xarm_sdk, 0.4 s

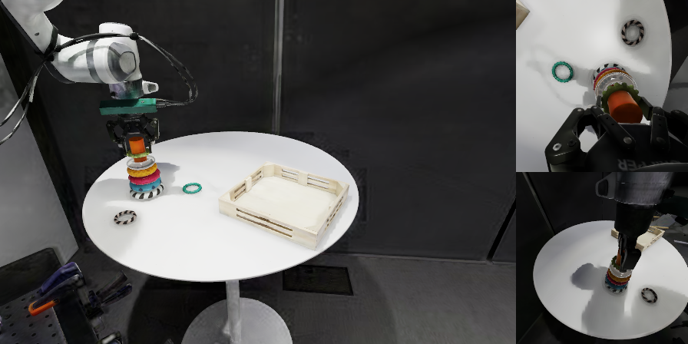R 483 354 146, -3 0 -100, -88 48 2, 67. Camera 189 -478 520, 61 63 -48, 72 -69 0
arm.set_servo_cartesian([482.6, 354.2, 145.8, 178.6, -0.9, -118.4])
arm.set_gripper_position(647)

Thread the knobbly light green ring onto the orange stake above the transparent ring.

arm.set_servo_cartesian([482.1, 352.0, 137.0, 180.0, -0.3, -118.5])
arm.set_gripper_position(261)
